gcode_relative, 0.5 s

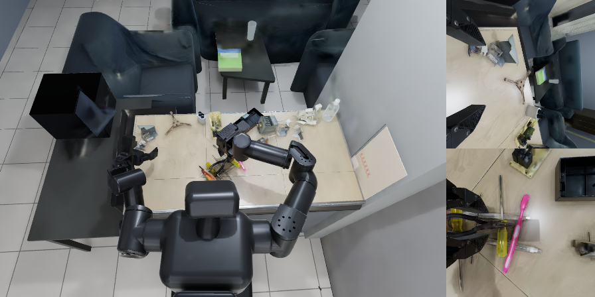R 452 -59 62, 0 1 -100, -71 -70 -1, 40. L 484 333 114, 78 -23 -59, -28 -96 0, 103. Camera -140 -28 1260, 47 -1 -88, 2 -100 2

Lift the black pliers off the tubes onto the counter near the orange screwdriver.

T1 G91 G1 X-0.3 Y-0.6 Z-16.0 A0.0 B0.1 C0.1 S20.4
